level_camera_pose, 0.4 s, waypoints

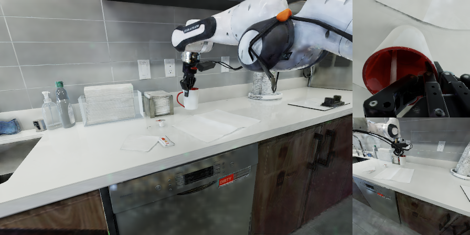R 51 159 913, -12 98 15, -56 6 -83, 7. Camera 283, -1 30 95, 100 5 0
R513540478488598515444506417007

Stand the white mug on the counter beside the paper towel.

R511539478485598515446505416000
